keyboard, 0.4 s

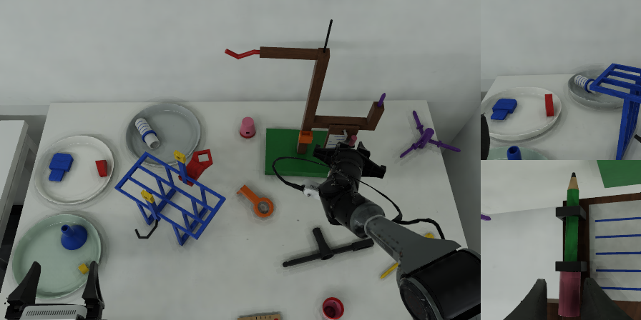R 240 779 482, 32 48 82, -93 -1 36, 19. L -294 713 195, -2 8 100, 100 2 2, 89. Camera 912, 0 87 50, 100 0 0

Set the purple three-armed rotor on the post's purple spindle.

R> a5 r9 s14 x1
